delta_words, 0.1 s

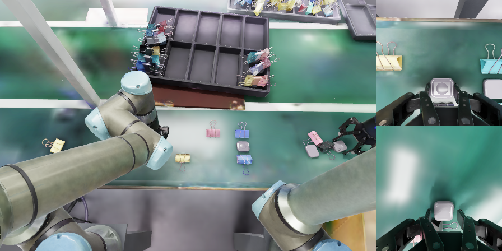R 574 758 272, -32 94 -11, 34 0 -94, 55. L -138 759 285, 0 99 -17, -100 0 1, 48. Camera 777, 0 90 43, 100 0 0

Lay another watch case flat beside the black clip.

R left 2 down 1 tipaway 0 open 1 L left 1 down 1 tipaway 0 close 39
